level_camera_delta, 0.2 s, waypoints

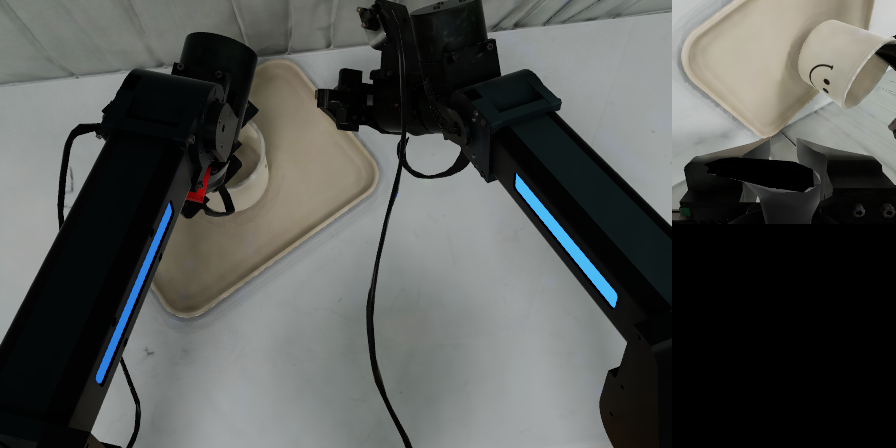R -2 656 321, -67 67 32, -74 -64 -21, 26. L -153 666 235, -23 96 17, -65 -3 -76, 5. Camera 759, 0 96 27, 100 0 0

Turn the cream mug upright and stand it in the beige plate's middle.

R500498500500500500501 L502518500500500500495
